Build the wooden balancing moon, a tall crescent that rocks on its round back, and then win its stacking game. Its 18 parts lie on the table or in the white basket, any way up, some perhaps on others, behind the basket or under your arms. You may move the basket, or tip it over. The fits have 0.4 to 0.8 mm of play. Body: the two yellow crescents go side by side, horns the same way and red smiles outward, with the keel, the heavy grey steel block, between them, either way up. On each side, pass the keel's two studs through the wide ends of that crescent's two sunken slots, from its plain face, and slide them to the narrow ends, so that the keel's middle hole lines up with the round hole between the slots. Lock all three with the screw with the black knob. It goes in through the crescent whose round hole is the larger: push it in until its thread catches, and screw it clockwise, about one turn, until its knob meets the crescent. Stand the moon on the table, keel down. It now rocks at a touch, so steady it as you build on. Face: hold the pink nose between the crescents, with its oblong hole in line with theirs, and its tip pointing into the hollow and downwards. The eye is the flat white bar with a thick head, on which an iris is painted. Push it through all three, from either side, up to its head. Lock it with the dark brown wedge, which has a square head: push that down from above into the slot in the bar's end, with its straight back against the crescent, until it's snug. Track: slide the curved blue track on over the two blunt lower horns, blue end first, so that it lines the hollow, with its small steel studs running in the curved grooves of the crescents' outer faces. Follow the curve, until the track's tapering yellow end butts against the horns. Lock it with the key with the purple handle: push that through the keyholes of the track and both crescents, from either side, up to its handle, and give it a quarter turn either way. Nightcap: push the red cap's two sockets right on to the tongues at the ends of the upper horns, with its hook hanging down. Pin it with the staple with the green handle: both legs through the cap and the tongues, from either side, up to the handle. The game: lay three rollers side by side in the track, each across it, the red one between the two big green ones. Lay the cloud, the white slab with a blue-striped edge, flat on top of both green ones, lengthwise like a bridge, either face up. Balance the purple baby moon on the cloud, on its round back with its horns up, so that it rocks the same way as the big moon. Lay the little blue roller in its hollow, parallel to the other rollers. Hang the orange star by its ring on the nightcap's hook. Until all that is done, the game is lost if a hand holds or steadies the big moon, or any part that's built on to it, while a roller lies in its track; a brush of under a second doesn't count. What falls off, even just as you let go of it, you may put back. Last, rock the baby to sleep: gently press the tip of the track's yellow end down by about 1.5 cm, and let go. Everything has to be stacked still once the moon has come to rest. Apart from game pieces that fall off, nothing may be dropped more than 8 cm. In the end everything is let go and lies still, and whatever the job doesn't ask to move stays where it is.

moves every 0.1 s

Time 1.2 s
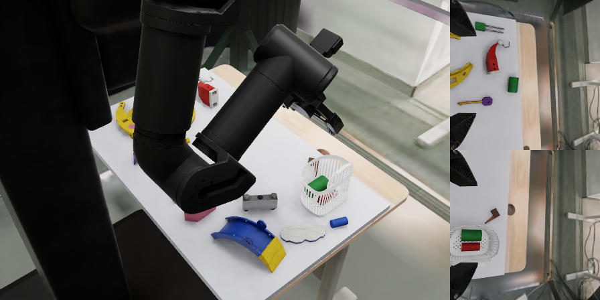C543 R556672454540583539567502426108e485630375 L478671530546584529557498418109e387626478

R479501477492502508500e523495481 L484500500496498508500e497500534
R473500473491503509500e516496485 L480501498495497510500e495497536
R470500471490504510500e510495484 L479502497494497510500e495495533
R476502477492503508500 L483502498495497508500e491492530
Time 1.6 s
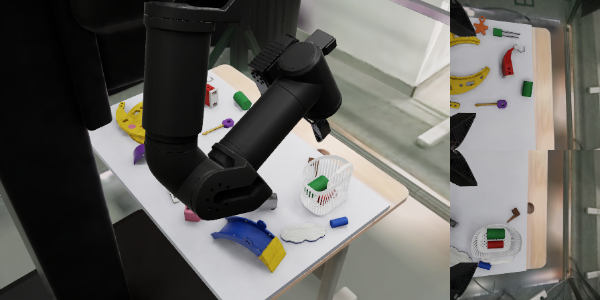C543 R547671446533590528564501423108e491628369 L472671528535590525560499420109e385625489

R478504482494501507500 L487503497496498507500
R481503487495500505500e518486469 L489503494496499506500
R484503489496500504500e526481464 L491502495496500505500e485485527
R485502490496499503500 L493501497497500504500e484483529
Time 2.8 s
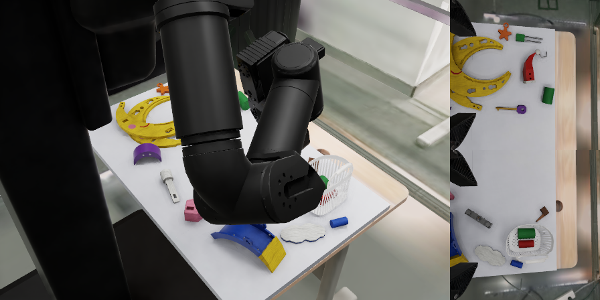C543 R535672437522596518562501422108e508615350 L465672525522596518563500422109e375613510

R498501499 Le495487515
hold
L500500498
hold
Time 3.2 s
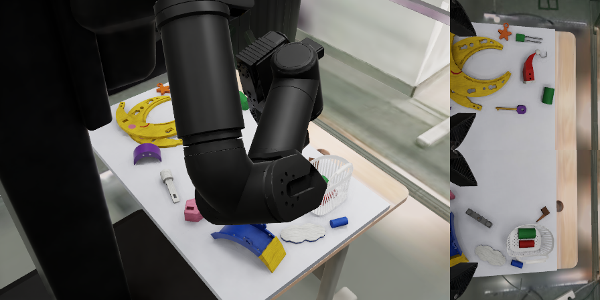C543 R535672437522596518562500422108e508615349 L464672525521596518563500422109e374610513

hold
R487501493498500502500 L491500488498501502500
R473502486496500504500 L482501476496501504500
R471502486497500505500e504486485 L481503475496500504500e485482505
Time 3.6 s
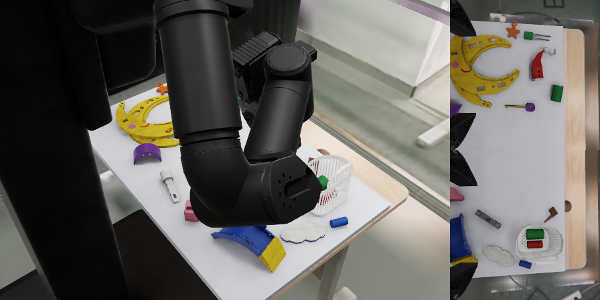C543 R528672434519597515562500421108e507613347 L460672519518597514562500422109e371608512

R471503485497500505500e507483484 L481503474497500504500e484478509
R469503482496499504500 L477503471497501505500
R470503485496499504500 L479503472496501504500
R471502485496500505500e505487489 L480503474496500504500e489484504
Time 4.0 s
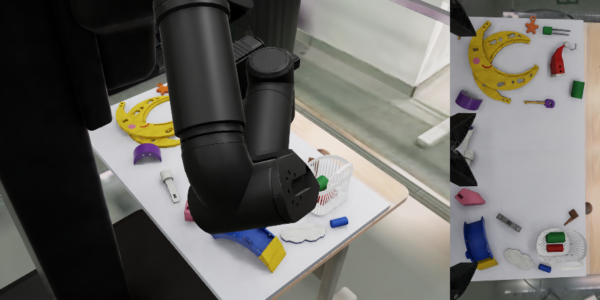C543 R517673428513599510561500421108e507609342 L453673509513599510562500422109e366602513

R471502485496500504500e509485489 L480502475497499504500e490482508
R473502485497499504500 L480502475497501504500
R482502491498499503500 L488502483498501503500
R487502492498499502500 L491501488498500502500e499491508
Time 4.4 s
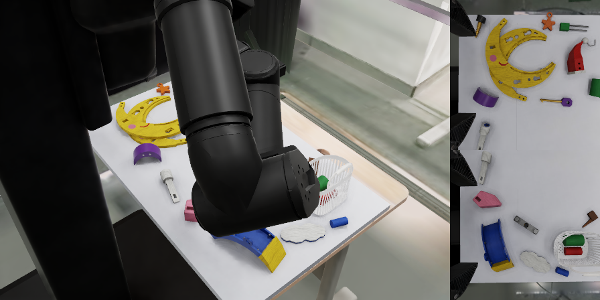C543 R508674423508599507562500422108e509604339 L447674501508599507562500422109e363598514

R486501493e509491496 L492501487498500502500e499489511
R486501493499500502500e512490496 L490501488
R488500493498499502500 L492501489499500502500
R491500496 L493501491
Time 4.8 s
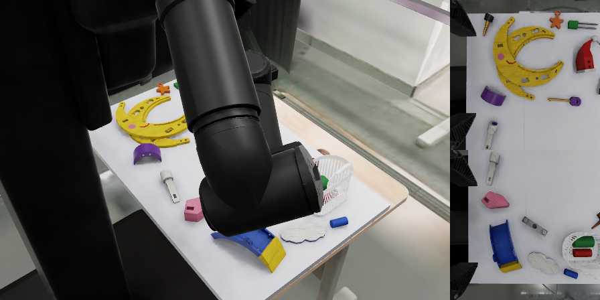C543 R504674421507600505562500422108e511602338 L443674497506600506562501422109e363595516

R492500497499500502500 L495501492498500501500e501491510
R492501497e511494500 L495500492e502490513
R493501497e513493500 L495500494
R494500496499499501500 L495501493499500501500
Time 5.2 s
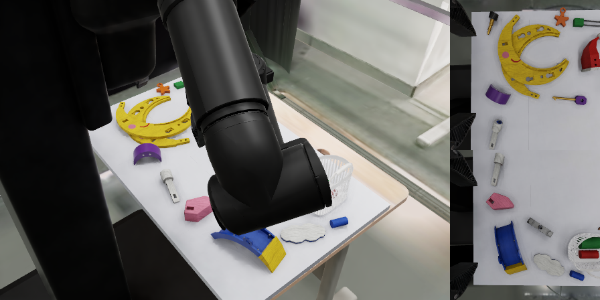C543 R501675420505600504562500422108e513600337 L441675495505600504562500422109e363592519

R495500497 L496501495
L499500497e503497507
Le503497508
hold
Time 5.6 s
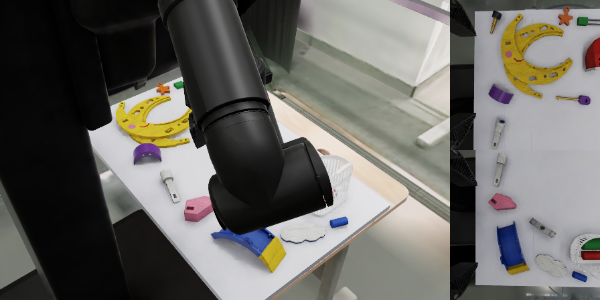C543 R500675419504600504562500422108e514599337 L441675493504600503563500422109e363592520

hold
hold
R515503502504498496500 L504511505499506501500
R530506505507495492500 L507523509499512501500
R529505501505496493500 L507522511500510501500
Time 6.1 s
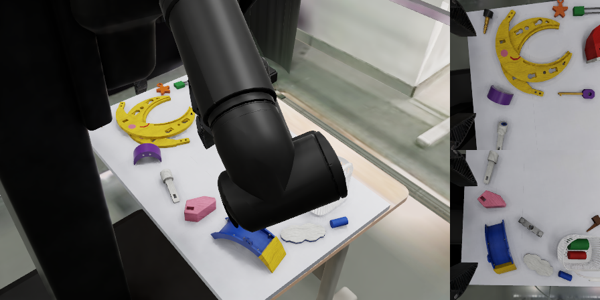C543 R507676421510599511565502424108e517595335 L442680495503600502554500416109e367595522

R528506501506496493500 L508522510499510501500
R534508503508495491500 L509526510498512501500e521515511
R528506499505496493500 L508522510499509501500e518511510
R527506499505496493500 L507522511499510502500
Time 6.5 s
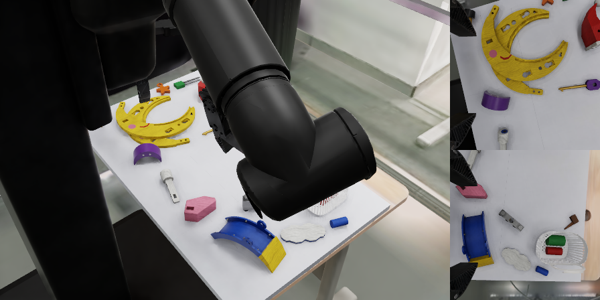C543 R518678423519596522570503429108e522586333 L444689498501600499540498408109e374600525

R533508503507495492500 L508526511498513502500
R527507499505496494500 L509521510499509501500
R527506499505496493500 L509521510499509501500
R528507501506496493500 L507523508499511501500
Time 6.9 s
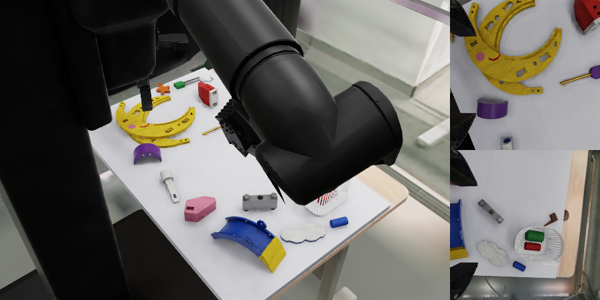C543 R530681425526590534575502434108e526579332 L447699502499600497525497403109e381606526

R526507500506496494500 L507521509499509501500
R516505499503498496500 L505511504499505500500
R512504498501499497500 L505509505500504500500
R513503501503498497500 L503511503499505501500
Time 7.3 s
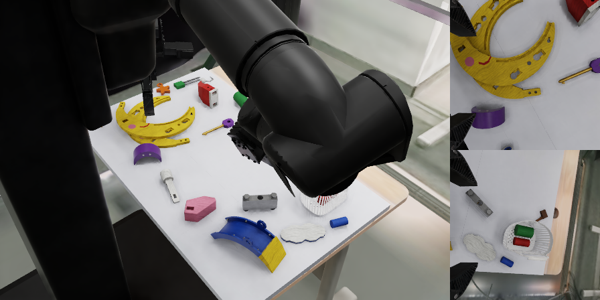C543 R536682425530587539578502437108e527576332 L449704504498600496517496401109e385609526

R515503500503498496500 L504511503499505501500e512500509
R512503499502499497500 L504508503500504500500e511497511
R509503500502499498500 L502507505500503501500
R510502500502499498500 L501506503500503501500
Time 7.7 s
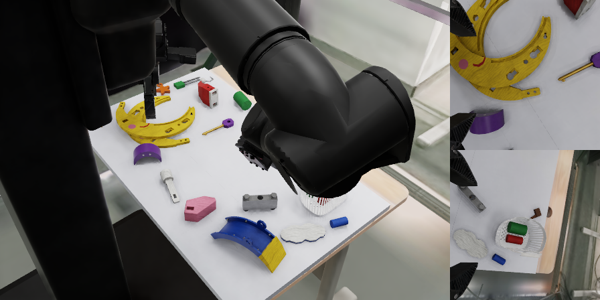C543 R541683426532584544580501439108e528575332 L450708506497600495510496401109e389609529

R510502500501499498500 L502506503500503500500
R509502500501499497500 L502506501499503500500
R509501501502499498500 L502506502e508497508
R504501500 L502503500e507497507
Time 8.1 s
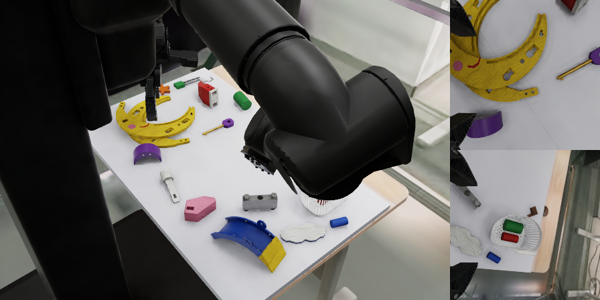C543 R543684426533582547581501441108e528575332 L451710506497600495507495400109e391609530

R503501499 L499501501
R502500500
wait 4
L500507500500501500484
L499514500500501500484
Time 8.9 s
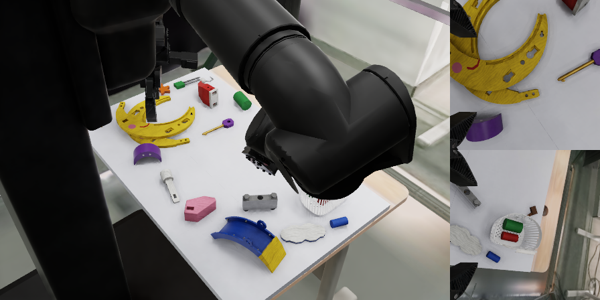C543 R544684426533582547581501441108e528575332 L450712507497600495506495400103e392609531

L499517498500501500475
L499517497501500500482
L500510498501500500490
L499509497
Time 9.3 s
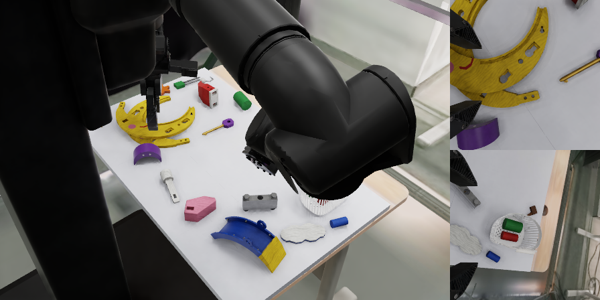C543 R544684426534582547581501441108e528575332 L450717507497600496506496400081e393611530

L499511498e505501501
L500511498e505501502
L500506500
L500505500
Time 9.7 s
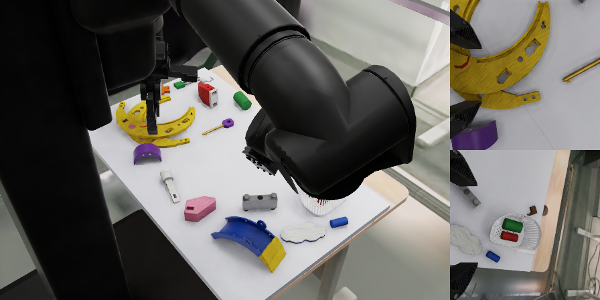C543 R544684426534582547581501441108e528575332 L450721506496600496506496400081e395611530

L501506499
L501507499
L501508499
L501507499
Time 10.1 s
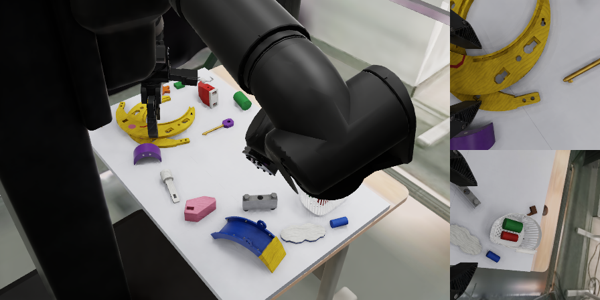C543 R544684426534582547581501441108e528575332 L450723506496600496506496400081e395612529

L500504499
hold
hold
hold
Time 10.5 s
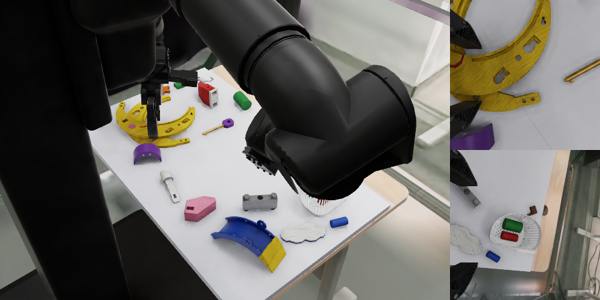C543 R544684426534582547581501441108e528575332 L450724506496600496506496400081e395612529

L501500499500500500460
L501500499500500500460
L500500500500500500460
L500500500499500500460
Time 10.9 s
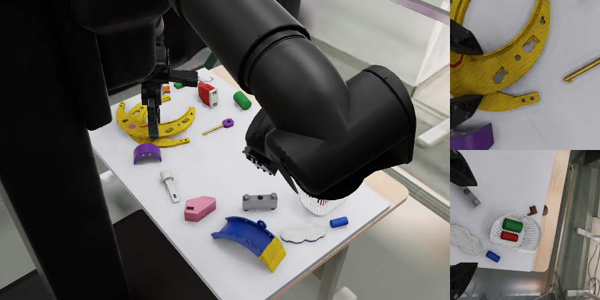C543 R544684426534582547581501441108e528575332 L450724506497600496506496400063e396612529

L500500500499500500460
L500500500500500500460
hold
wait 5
L501486499
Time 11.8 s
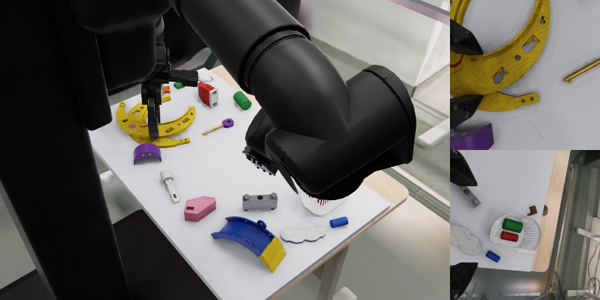C543 R544684426534582547581501441108e528575332 L450723506496600496506496400063e395612529

L502472498499501499490
L510469496498502492490
L515472493497504486490
L517473488495505484490
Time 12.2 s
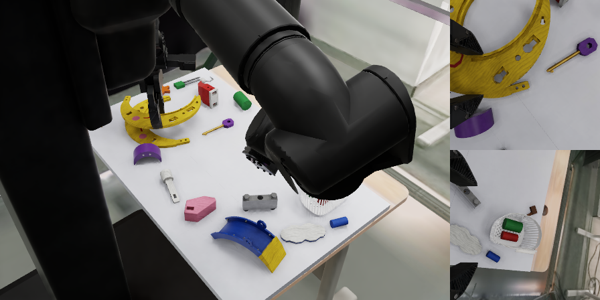C543 R544684426534582547581501441108e528575332 L456712503510599492502492400063e389605533

L517474487495505483490
L517475487495505483490
L515475485495506484490
R494501507501505505500 L517475486495506483490
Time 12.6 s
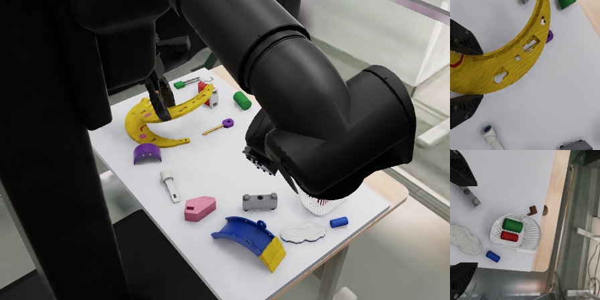C543 R544684426533582546580502439108e527576332 L465701498535592483491486401063e381595536

R487502514503510511500 L517476485495505483490
R485500521505511514500 L515478486495505484490
R486501520505511514500 L515479485495505484490
R487500520504511513500 L516482486495505483490
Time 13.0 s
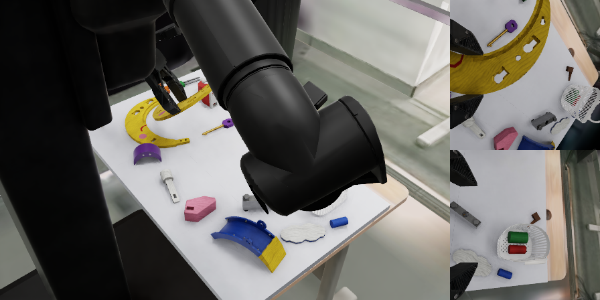C543 R538685433524586545567520428108e521584332 L474691493556579474479483404063e377588537

R485501519504512513500 L516485486495505483490
R486501521505512513500 L514490488495505484490
R485502519504511513500 L516491488495505484490
R486502519504511513500 L517493487495504484490
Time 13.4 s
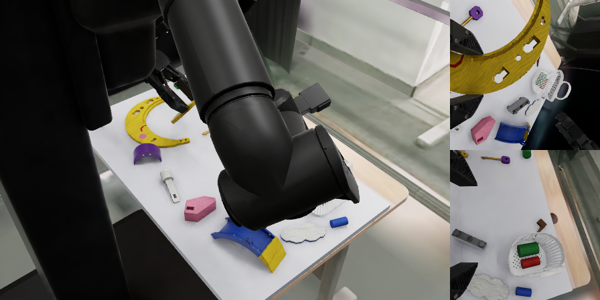C543 R531686440515587547548535420108e516594334 L481685487571560464468483407063e376591534

R485502519504511514500 L518494487495504484490
R485502519504511514500 L518496487495505484490
R486502519504511513500e481522509 L518497489495505483490e504532477
R486502519504512513500e480521509 L519498489495504483490e508535474
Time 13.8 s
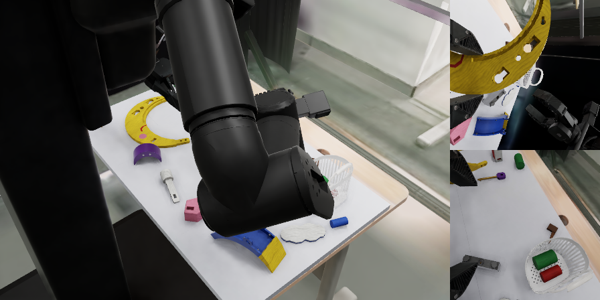C543 R525687448505587550526547416108e509602337 L489682481581537454456485411063e378602527

R486502519504512514500 L519500490495503483490
R485502518504512514500 L520499490495504483490
R485502518504512513500 L521499491496504483490
R484502518504511513500 L522498491496504483490
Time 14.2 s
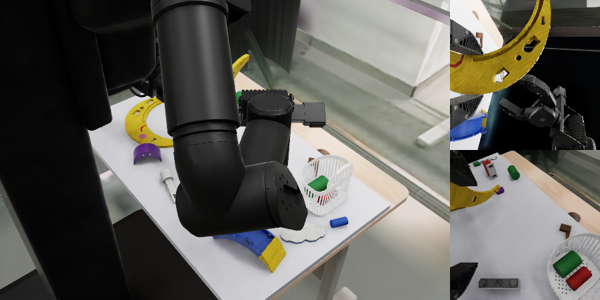C543 R519688455497584555501555416108e502609341 L497681476584512447447491415063e386616516

R484502518504511514500 L522499490496505483490
R485503518504512514500 L514500496498502490490
R484503518504512514500 L506502502
R489502511502506508500 L501501503
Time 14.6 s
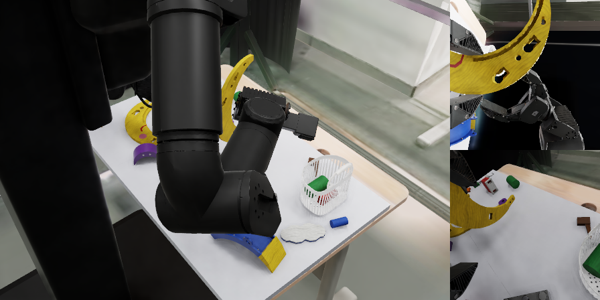C543 R513689462490579560477557421108e496614345 L501681474583501444444495417063e395624509

R492501509501505507500 L501499502
R491501511502507509500 L501499502
R490502512503507509500 L502499502
R493501506501504505500 L502499502
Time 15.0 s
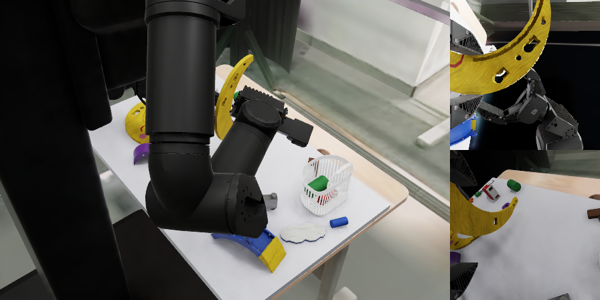C543 R510689466487577563465556425108e492617348 L501681474583501444444495417063e395624509

R495501505501503503500e489504505 L502498501
R494500506501504504500 L501498501
R494502505501504505500 L501498501
R495502505501504505500 L501499501
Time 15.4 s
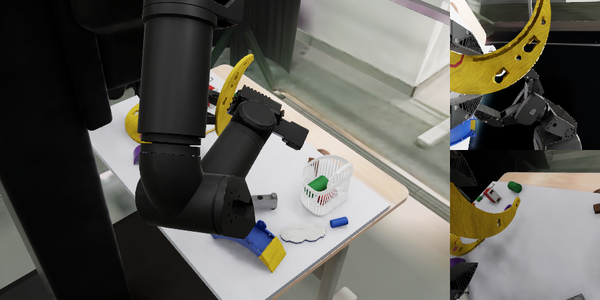C543 R508689468486575565458555428108e488618350 L501681474583501444444495417063e396624509

R496501505501504504500
R495500506501504504500
R496501503501502503500
R497501500
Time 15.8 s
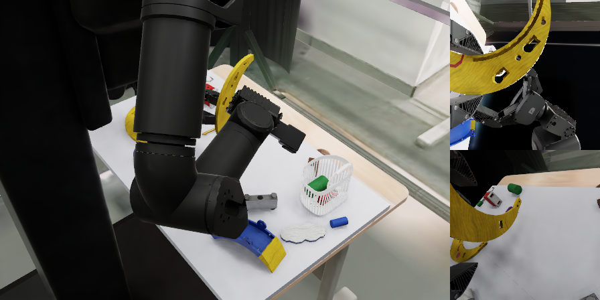C543 R507689470485573567452554430108e486619351 L501681474583501444444495417063e396624509

R498501499
hold
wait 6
R500506505500500500480
R500511510500500500480
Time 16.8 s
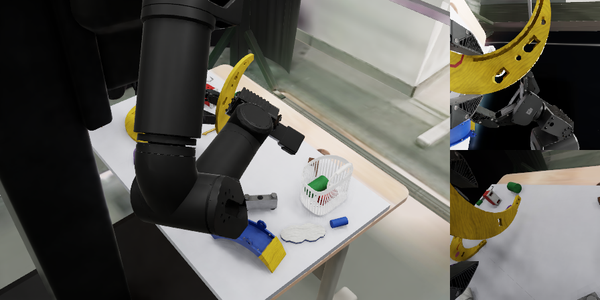C543 R507691470485573566452553430100e487620352 L501681474583500444444495417063e396624509

R500513514500500500468
R500512514501500500477
R500507509501500500487
R500506508
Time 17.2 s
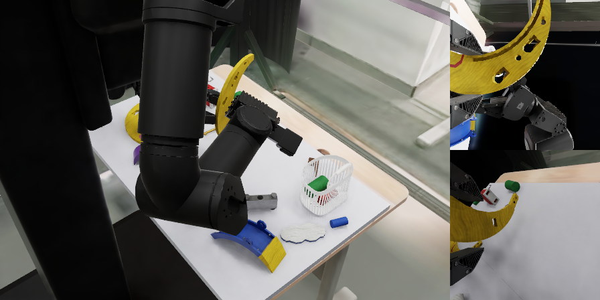C543 R507696474485573566452554430073e487622356 L501681474583500444444495417063e396624509

R500507509
R499507509
R499504506
R499503505
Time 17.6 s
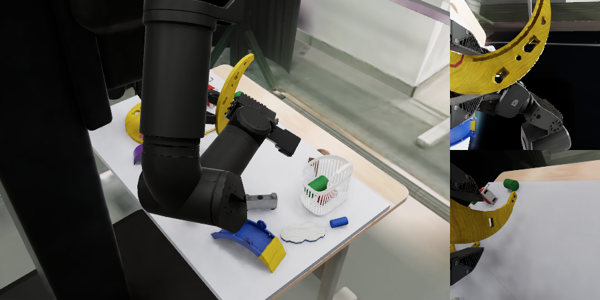C543 R506698476485573566452554430073e487624359 L501681474583500444444495417063e396624509

R500503506
R499504507
R499504507
R499504506
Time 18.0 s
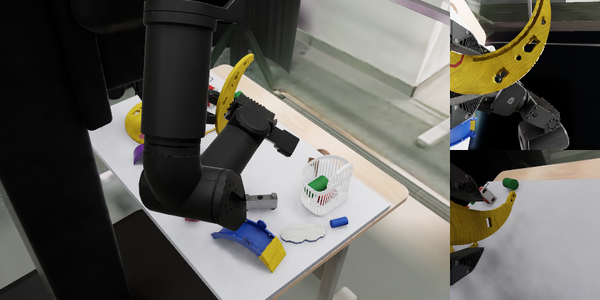C543 R506700478485573566452554430073e487625360 L501681474583500444444495417063e396624509

R500502504
R500500503
R500499502
R500499502
hold
